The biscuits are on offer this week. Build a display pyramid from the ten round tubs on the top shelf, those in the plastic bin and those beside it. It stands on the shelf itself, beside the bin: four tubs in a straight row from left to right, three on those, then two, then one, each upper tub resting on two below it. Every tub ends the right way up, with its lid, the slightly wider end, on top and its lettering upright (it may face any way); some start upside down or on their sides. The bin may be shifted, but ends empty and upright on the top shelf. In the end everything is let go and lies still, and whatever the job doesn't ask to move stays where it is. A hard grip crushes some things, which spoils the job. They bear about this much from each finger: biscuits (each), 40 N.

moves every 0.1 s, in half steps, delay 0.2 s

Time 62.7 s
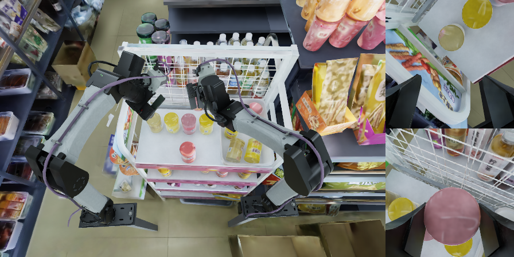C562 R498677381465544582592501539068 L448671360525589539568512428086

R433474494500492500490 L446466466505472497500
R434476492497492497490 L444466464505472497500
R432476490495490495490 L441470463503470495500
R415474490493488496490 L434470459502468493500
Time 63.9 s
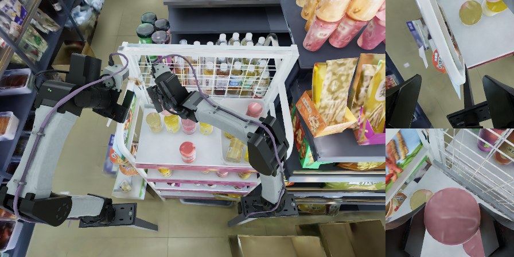C562 R464679377455555570583498555068 L429657347519583552590506456086

R475512481496494501490 L474484471500488492500
R475510483496494501490 L479482474502490493500
R478508487 L482482478502490493500
R479508489 L485482479502492493500
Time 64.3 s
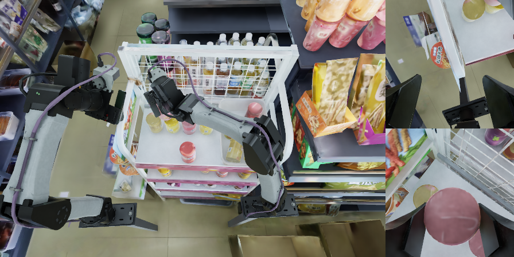C562 R461683374455558568582497557068 L425656344519583552592502461086

R479506489 L485480481503492495500
R479506489 L485478481505492495500
R479506489499496502490 L487476482507492494500
R482504492 L490478484507492496500
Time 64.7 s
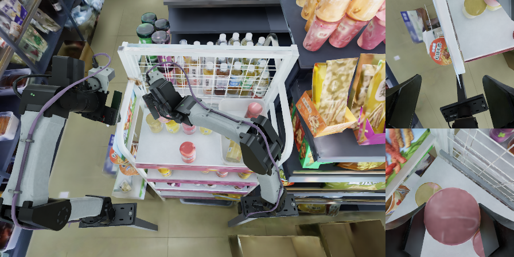C562 R460686373455560566582498558068 L423655342519584550593500464086

R483500496 L493480487507494496500
R484498496 L496482491505496497500
R484498496 L496482491506496499500
R484498496 L494482491506496499500
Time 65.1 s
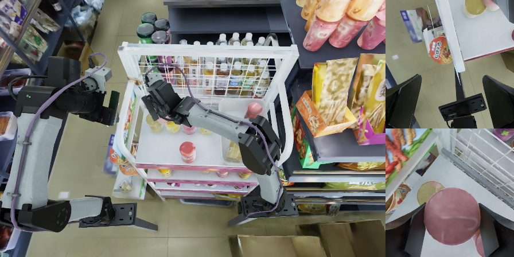C562 R459687372455560566581498558068 L422655341520584551594499466086

R484498496 L494486493506496499500
R486498495 L495490495
R489498497 L498496499
R491498498 L500500502
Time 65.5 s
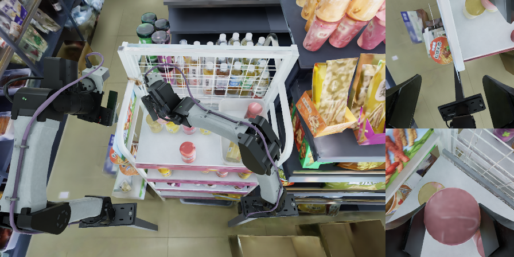C562 R459687372454560566581498558068 L421653340519582553594499467086

R493498498
R498496499
hold
hold
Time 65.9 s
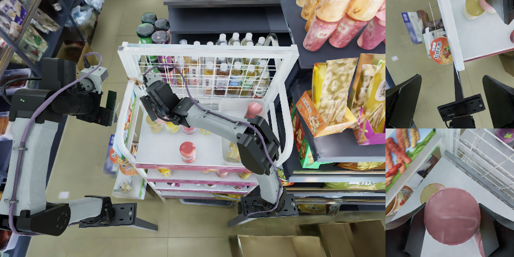C562 R458687372454559566581498559068 L421652340519582554595499468086

R502498500498500500520
R501498498498500500520
R502498500500500500516
R504496501
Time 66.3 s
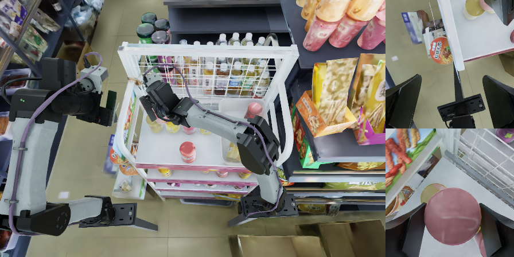C562 R457687372453559566581499558079 L421652340519582554595499468086

R504496501
R504496501
R508470500
R510444500
R532416488
R556402476
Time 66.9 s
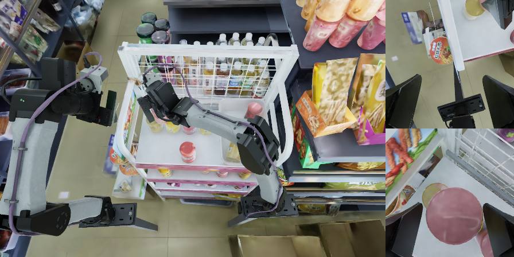C562 R457686372453559565581499559087 L421652340519582554595499468086

R588424466499498496500
R602430464
R609454465500498498500
R612486477497498495500
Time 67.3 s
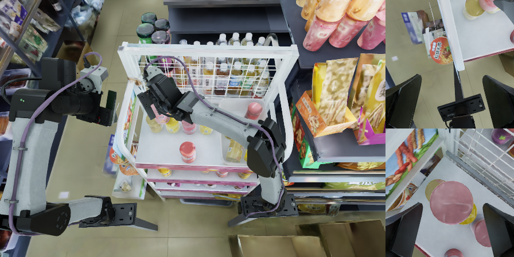C562 R462675368452560565581500559087 L421652340519582554595499468086

R609510481496496493500
R608520479496496491500
R603518483498494492500
R598512486501494496500
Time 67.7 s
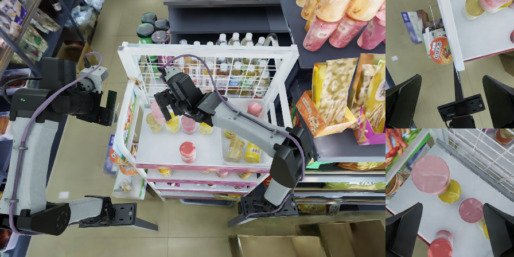C562 R477674365454562563581501559087 L421652340519582554595499468086

R596512489501492498500
R592516490501492498500
R587516493501490498500
R583516494504490499500
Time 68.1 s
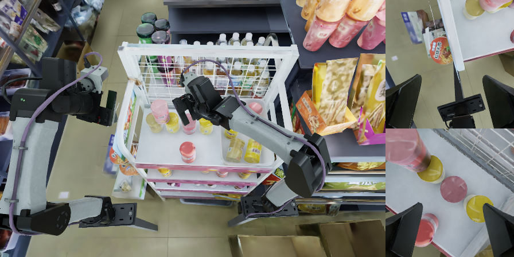C562 R493679362456567560581500559087 L421652340519582554595499468086

R583520494504490499500
R581522494503488497500
R580522497501488498500
R578524499501488496500
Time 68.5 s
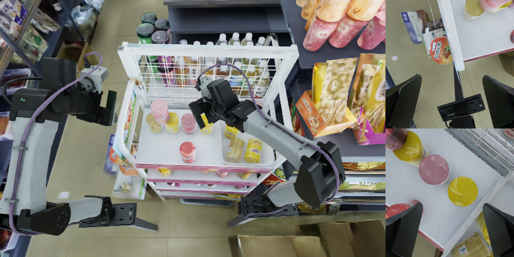C562 R507685361458571557581501559087 L421652340519582554595499468086

R580530497501486496500
R574530492501486494500
R553520491501486496500
R543514489501486498500
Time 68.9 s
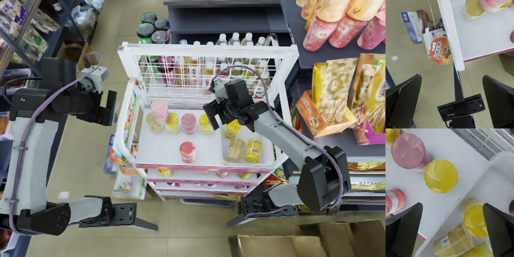C562 R520691362459574553580501560087 L421652340519582554595499468086

R540512488501486498500
R544518487499490496500
R540516486499490496500
R533516484499490496500
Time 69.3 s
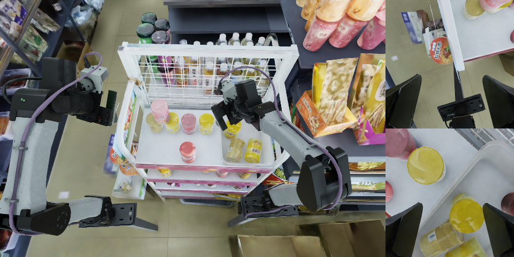C562 R526694363459575551578501562087 L421652340519582554595499468086

R528518481497492497500
R528518479497492495500
R526518479495494495500
R528520479495494495500
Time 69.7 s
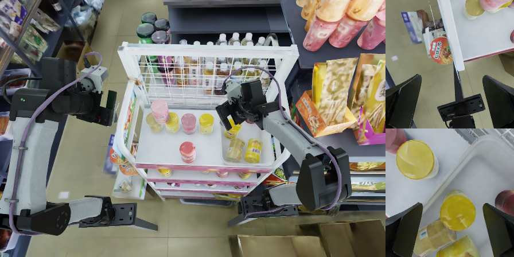C562 R530695364458575551577500564087 L421652340519582554595499468086

R528520479495494497500
R523520478495494497500
R517518477495494497500
R511514477495494497500
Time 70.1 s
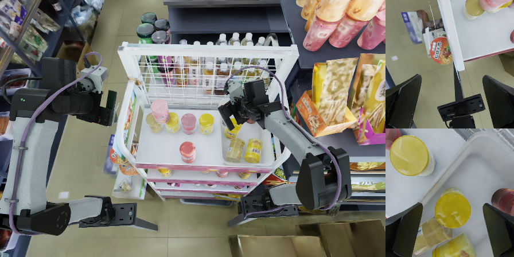C562 R533696364459576551577499564087 L421652340519582554595499468086

R511514477495496497500
R511514477495496497500
R511514479496496499500
R510510481
